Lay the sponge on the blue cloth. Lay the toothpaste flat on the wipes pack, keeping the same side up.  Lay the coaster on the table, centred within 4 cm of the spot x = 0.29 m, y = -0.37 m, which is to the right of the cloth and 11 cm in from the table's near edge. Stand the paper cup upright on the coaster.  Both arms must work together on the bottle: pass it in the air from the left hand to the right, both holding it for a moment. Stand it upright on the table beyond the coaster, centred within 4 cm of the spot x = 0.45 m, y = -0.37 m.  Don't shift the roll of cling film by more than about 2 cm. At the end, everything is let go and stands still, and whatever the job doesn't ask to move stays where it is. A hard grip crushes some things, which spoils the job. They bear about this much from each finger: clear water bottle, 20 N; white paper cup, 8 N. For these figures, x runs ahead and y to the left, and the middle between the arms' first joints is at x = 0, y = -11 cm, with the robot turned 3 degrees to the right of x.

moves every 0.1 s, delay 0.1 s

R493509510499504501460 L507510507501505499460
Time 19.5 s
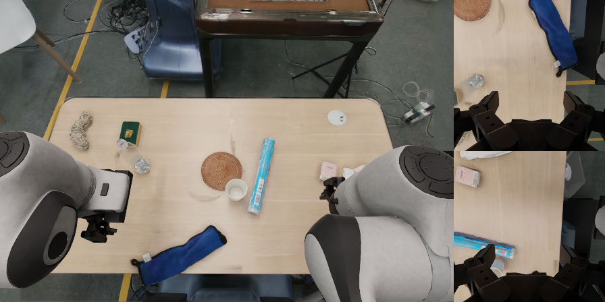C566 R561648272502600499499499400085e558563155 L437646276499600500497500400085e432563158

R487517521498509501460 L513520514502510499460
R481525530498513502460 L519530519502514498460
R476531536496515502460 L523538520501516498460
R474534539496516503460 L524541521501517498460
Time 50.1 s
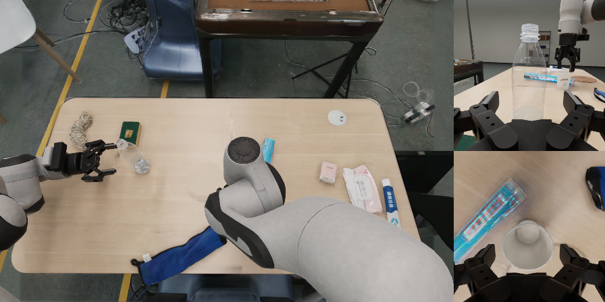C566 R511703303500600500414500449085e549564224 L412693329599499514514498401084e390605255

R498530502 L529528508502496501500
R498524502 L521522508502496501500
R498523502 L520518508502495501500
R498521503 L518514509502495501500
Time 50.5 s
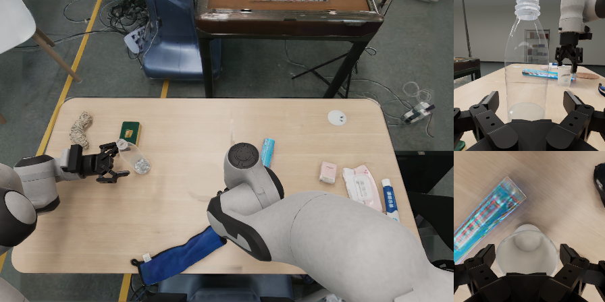C566 R511709303500600500414500449085e548566228 L419698330599499514514498401084e392606257

R498520503 L518512509502495502500
R498516503 L514510507501496502500
R497512503 L513509507501496502500
R497508504 L512509506501496502500
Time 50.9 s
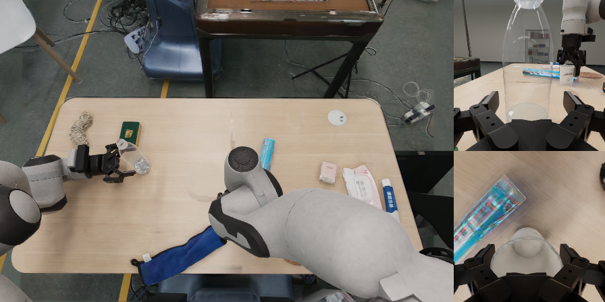C566 R511713302500600500414500449085e547567230 L423700331599499514514498401084e393607258

R497505505 L512508507501496501500
R497504505 L513509506502496501500
R498504505 L513509507502495502500
R498504504 L512509506502495502500
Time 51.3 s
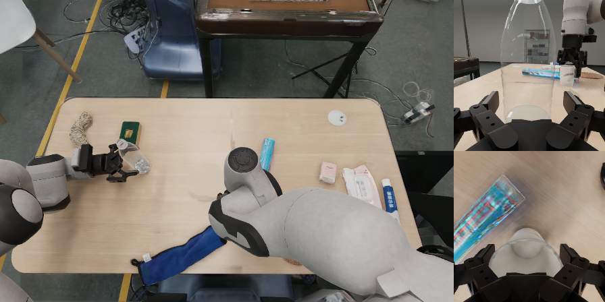C566 R511714302500600500414500450085e547568231 L426700332599499514514499401084e394607258

R498504504 L509508505501495502500
R499503502 L507507504501496502500
R499502501 L504506504501496502500
L503506505501496502500
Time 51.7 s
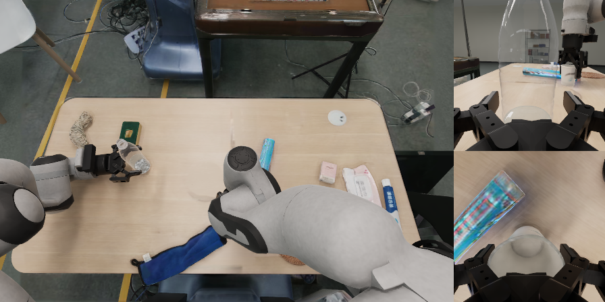C566 R510715303500600500413500450085e547569232 L427701332599499514514498401084e394607259

L503506505501496502500
L503506505501496502500
L504505503501497501500
L503503501
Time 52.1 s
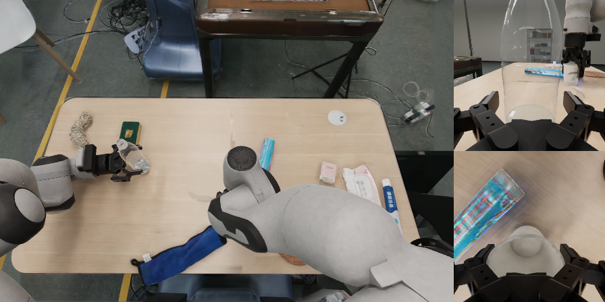C566 R510715303500600500413500450085e547569233 L428702333599499517517499401084e395607259

hold
hold
L498499499
L498498499
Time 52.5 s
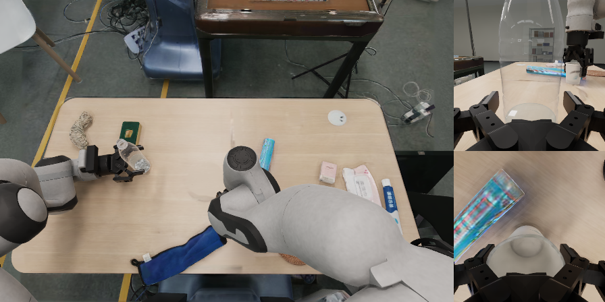C566 R510715303500600500413500450085e547569233 L428703333598500518518500402084e395607259

L499498499
L500498499
L501498499
hold
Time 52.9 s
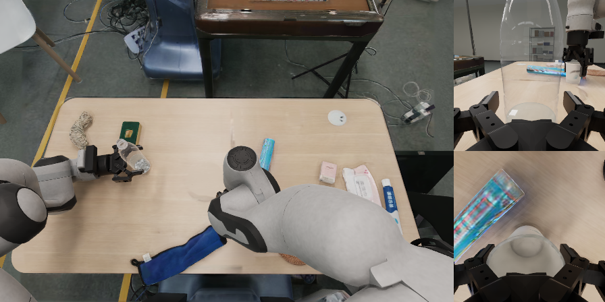C566 R510715303500600500413500450085e547569233 L428703333598500518518500402084e395606259

hold
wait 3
R501498500500499500481 L500500500500500500469
R501499499500499500481 L500500500500500500469
R501499499500499500484 L500500500500500500471
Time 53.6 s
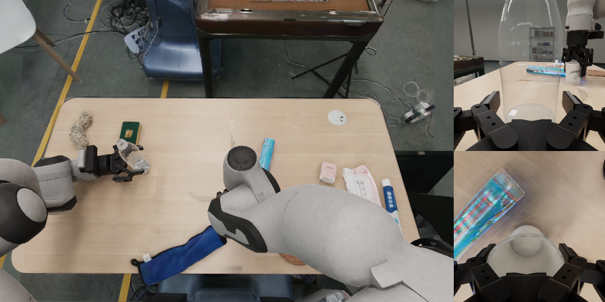C566 R510715304500600500413500450072e547569233 L428703333598500518518500402073e395606259

R501500499500499500494 L500500500500500500480
L500500500500500500490
R501501498
R501501498
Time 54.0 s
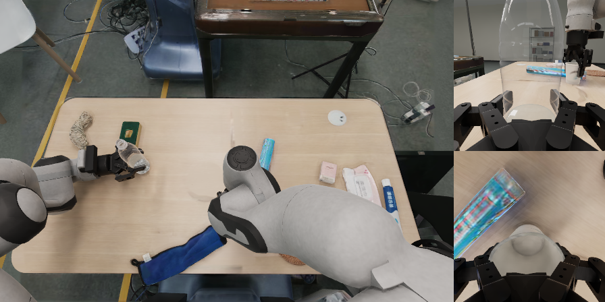C566 R510714304500600500413500450066e547569232 L428702333598500518518500402054e396606259

R501501498
R501501498
hold
hold
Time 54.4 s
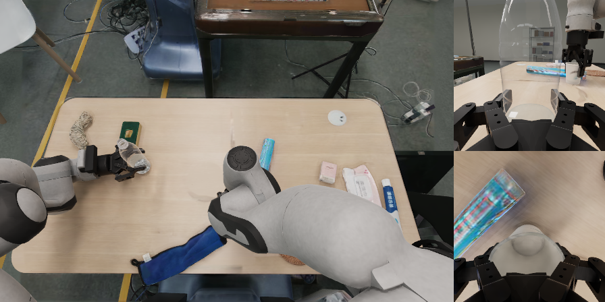C566 R510714303500600500414500450066e547569232 L428702333598500518518500402053e396606259

hold
hold
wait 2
R501486499500494500500
R502471499500488500500
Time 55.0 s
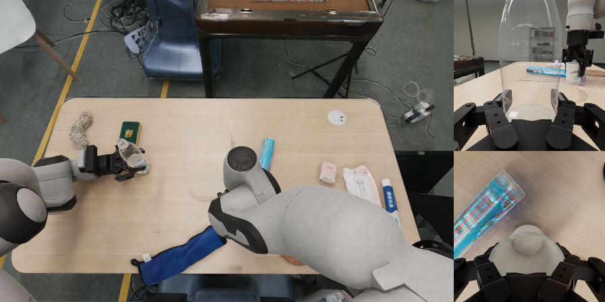C566 R510714303500600500415500448066e547568231 L428702333598500518518500402053e396606259

R502465499500487500500
R515455488499483500500 L501482499500502500500
R528449477498480500500 L503464499500504500500
R537454469498481500500 L516458496500506500500
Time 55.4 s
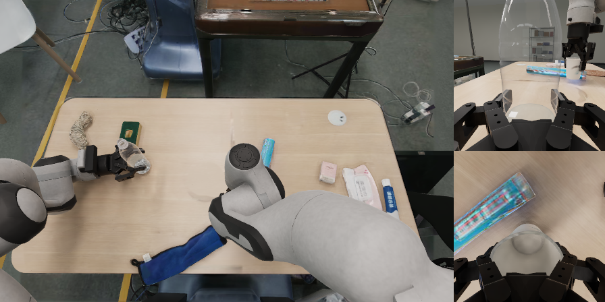C566 R512707303500600502423501436066e549565226 L428702333598500518518500402053e396605259

R541461465499482499500 L528456493500507500500
R540468464499484499500 L539461490499508500500
R528477470498488500500 L535472489498507500500
R527481471498489500500 L538478488497506500500
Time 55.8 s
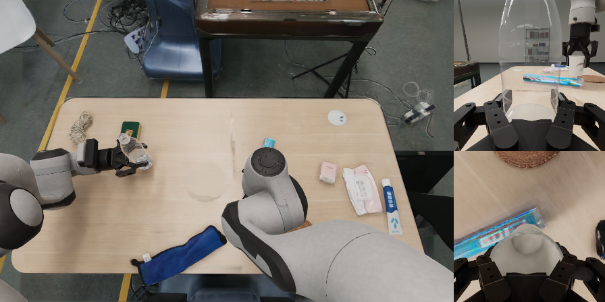C566 R524698295501600502437502422066e552559212 L435692333599499513513502401053e399598257

R529484472498488501500 L539483488497505500500
R534485470498486501500 L543483488498505501500
R529487475499489501500 L536485491498504501500
R530489474499489501500 L537484492499504501500
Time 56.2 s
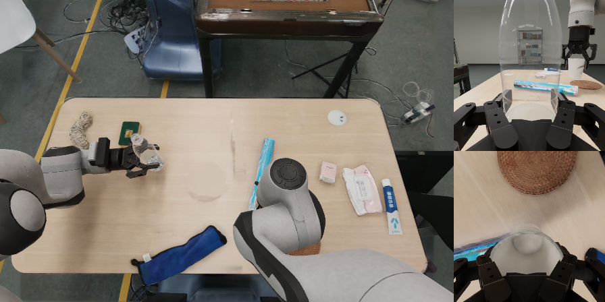C566 R533695287501600501448501414066e554556202 L446688329600499507507501400053e404594256

R531492473499488501500 L539483493499504501500
R534494471499487501500 L543482493499504501500
R528495477499490501500 L536484495
R528498477500489501500 L538485495499502501500
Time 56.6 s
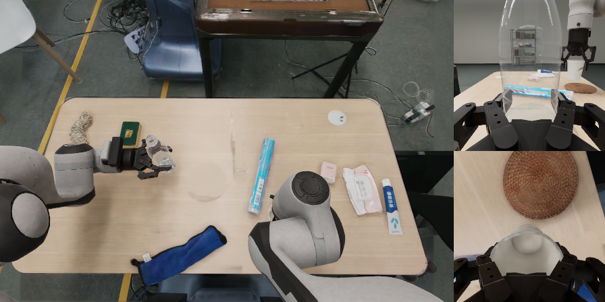C566 R543695279501600500460501408066e556555194 L458685326600500502502501400053e409590256

R529501478500488502500 L540485495499502500500
R533505476501486502500 L544485494499503500500
R528504482501489501500 L537487496
R526508484502489501500 L538489496500502500500
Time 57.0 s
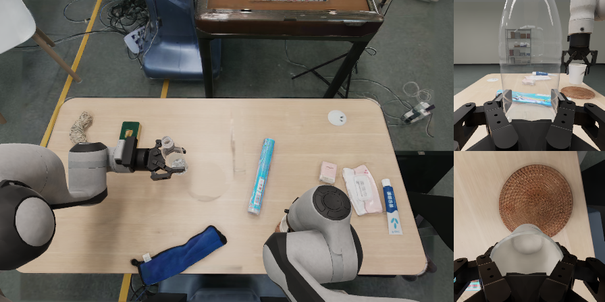C566 R553698271500600498474499404066e558555188 L471683323600500497497500400053e414587255

R524512486502487500500 L540489496500502500500
R526517486502485500500 L544490495500503500500
R522514490501488500500 L537490497
R517517495501489500500 L539491497500502500500
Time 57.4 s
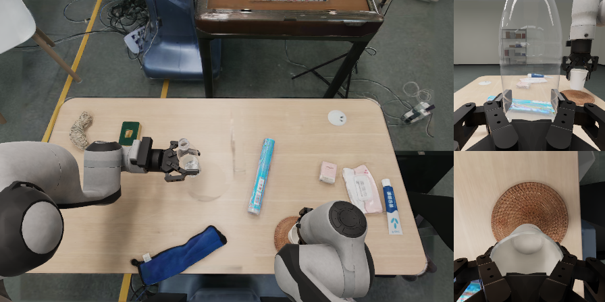C566 R560702265500600500487499401066e559555188 L483682320600500493493500400053e418585255

R511520501501489500500 L540492497500502500500
R508524503501488500500 L544492496500503500500
R506522504500491500500 L537492497
R505519505499494500500 L539492497500503500500
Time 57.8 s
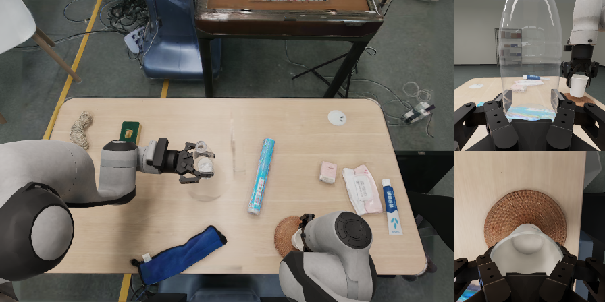C566 R562707263500600501498501400066e560555192 L495682318599500489489500401053e422585256

R503516507 L540492497500503500500
R502514509 L544492496500503500500
R501510510 L537493498
R501507510 L539494498500502500500
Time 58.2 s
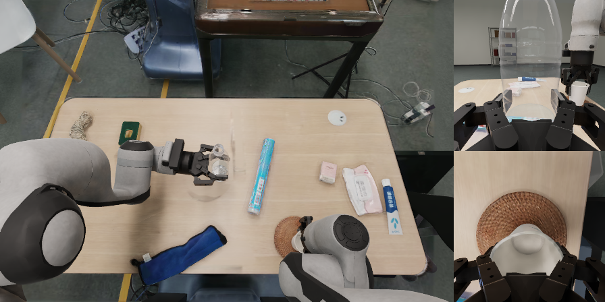C566 R563711262500600500501500400066e560556198 L507682315599500485485500401053e427584256

R500504511 L541494498500502500500
R500502511 L545495498500503499500
R500502511 L538495500
R500502511 L540497500499503499500
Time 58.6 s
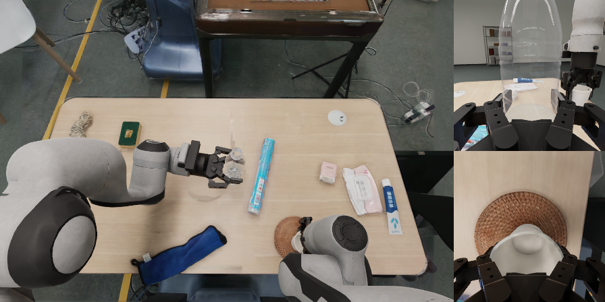C566 R563712262500600500501500400066e560556200 L518682312598501482482500402053e431584257

R500502510 L542499502499503499500
R501502507 L547500503499503498500
R500502504 L540500506499502498500
L543501506499503498500
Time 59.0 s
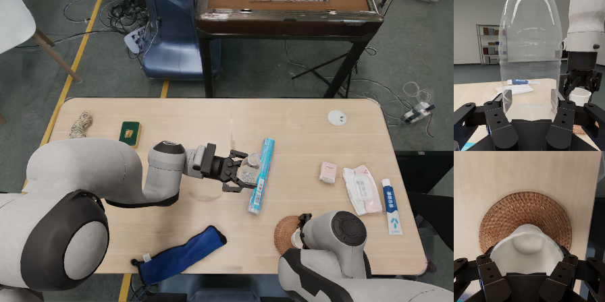C566 R563712265500600500501500400066e560556202 L529683308598502478478501402053e436585257

L544503506499503498500
L549503506499503498500
R500500498 L542502508498502498500
R500500498 L544503507498502498500
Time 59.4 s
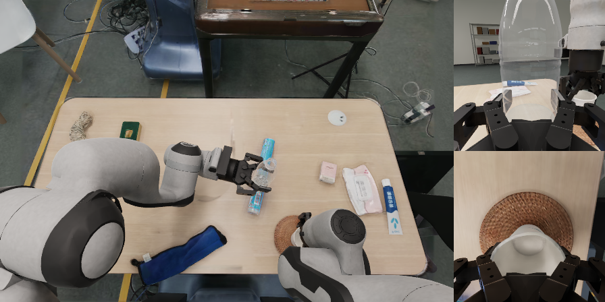C566 R563713265500600500501500400066e560556203 L539684306597502474474501403053e440588259

L545503507498503498500
L548504507498503498500
L543502509498502498500
L540502509497502497500
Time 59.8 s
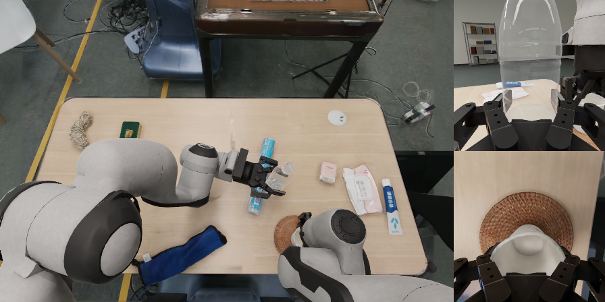C566 R563713265500600500501500400066e560556203 L550687304595503470470501405053e445592261

L535501510497501497500
L531500511497501497500
L528499512498500498500
L525498512
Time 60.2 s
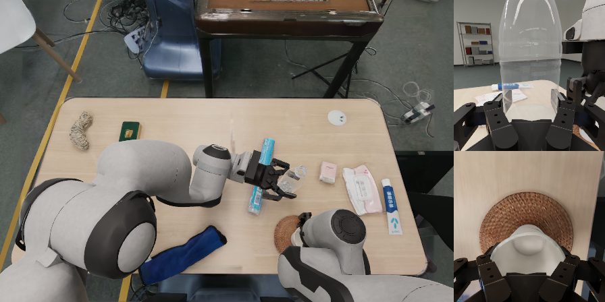C566 R563713265500600500501500400066e560556203 L560689302594502467467501406053e450596263

L522497512498500498500
L520496511498500498500
L518496511497500498500
L518496511497500498500
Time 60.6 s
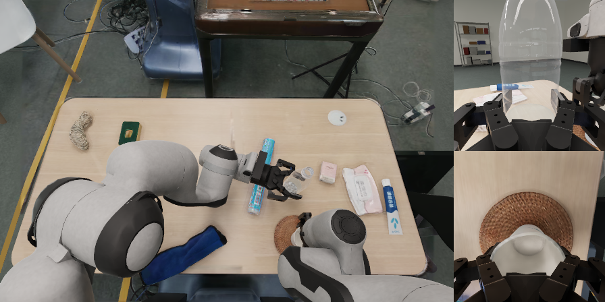C566 R563713265500600500501500400066e560556203 L563690302594502466466501406053e452598264

L518496511498500498500
L516496511
L513495511
L510494511
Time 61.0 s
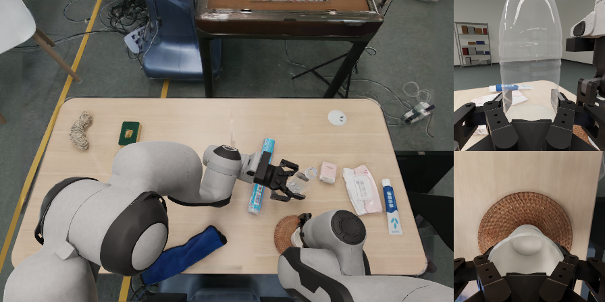C566 R563713264500600500501500400066e560556203 L566690301594502466466501406053e453599264

L508494511498499498500
L508494511498499498500
L508494511498499498500
L507495510
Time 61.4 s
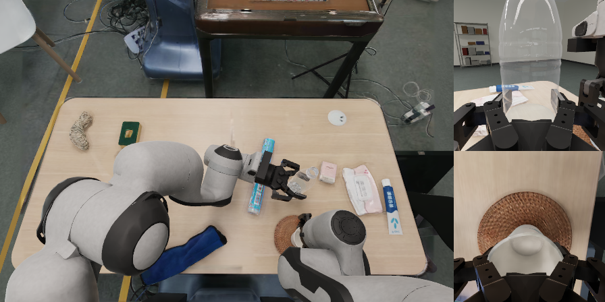C566 R563713264500600500501500400066e560556203 L567690302594501466466501406053e453600264

L505496507
L502498504
hold
L498500500
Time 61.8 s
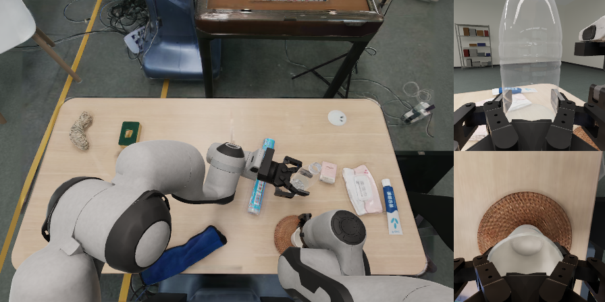C566 R563713264500600500501500400066e560556203 L569689304594500466466500406053e453602265

L498499500
L498499499
L499499498
L499499498
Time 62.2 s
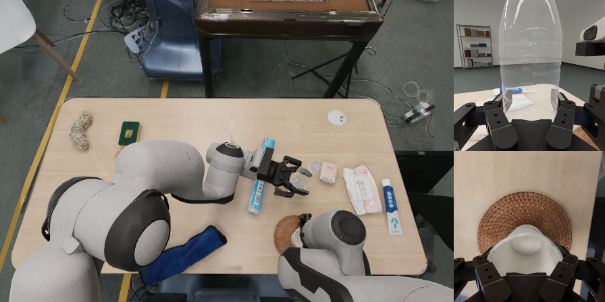C566 R563713264500600500501500400066e560556203 L568689305594500467467500406053e453602265

L499500498
L499500498
L499500498
L499500498
R500499501500500500519 L499500498
R500499500500500500519 L499500498
R500500500500500500516 L499500498
R500500500500500500507 L499500498
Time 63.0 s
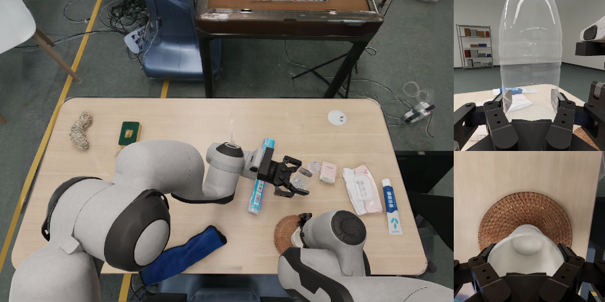C566 R563713264500600500501500400085e560556203 L568689305594500467467500406053e453602265

L499500498
L499500498
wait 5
R499490500501502508500
R498480500503503516500
R497471500504504523500
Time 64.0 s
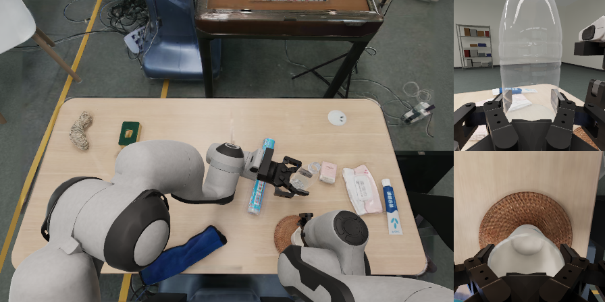C566 R563712265495600501499501400085e562556200 L568689304594500467467500406053e453602265

R495464500504503527500
R492459502505503529500
R491457505505503529500
R492455509505504530500
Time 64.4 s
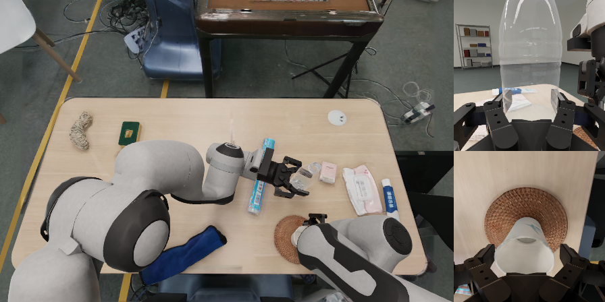C566 R564703264470595506493504400085e567556188 L568689304594500466466500406053e453602265

R493455512505504529500
R498455516505504529500
R502455519505504529500
R506456523505504528500
